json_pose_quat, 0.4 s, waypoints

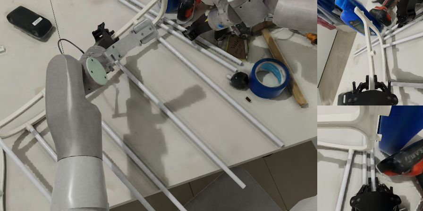R 575 -243 15, 56 15 -82, 24 -97 -1, 11. L 641 -27 108, 54 -61 -58, -76 -6 -65, 14. Camera 191 195 800, 30 -25 -92, -64 -76 0
{"right": {"position": [0.575, -0.243, 0.015], "rotation": [0.041, -0.946, -0.115, -0.299], "gripper": 0.011}, "left": {"position": [0.641, -0.027, 0.108], "rotation": [0.018, -0.566, 0.687, -0.456], "gripper": 0.014}}

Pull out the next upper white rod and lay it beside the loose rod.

{"right": {"position": [0.577, -0.245, 0.013], "rotation": [0.040, -0.946, -0.114, -0.301], "gripper": 0.000}, "left": {"gripper": 0.000}}
